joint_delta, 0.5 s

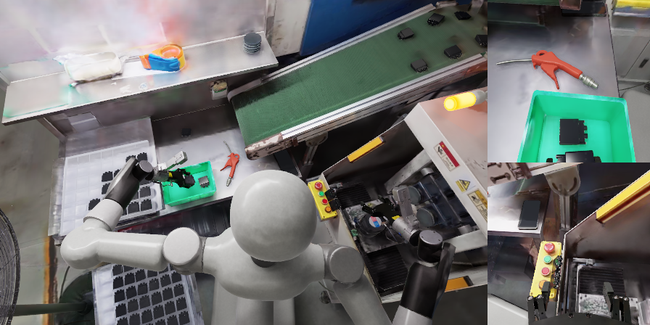R joints -71 31 83 -127 50 34 54, 252 -433 243, 76 29 -58, 37 -93 2, 69. L joints -87 87 109 -95 -46 9 -52, 380 334 91, 26 -58 -78, -91 -42 1, 55. Camera -117 42 1224, 47 3 -88, 5 -100 -1

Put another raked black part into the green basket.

L525477521523493466530459
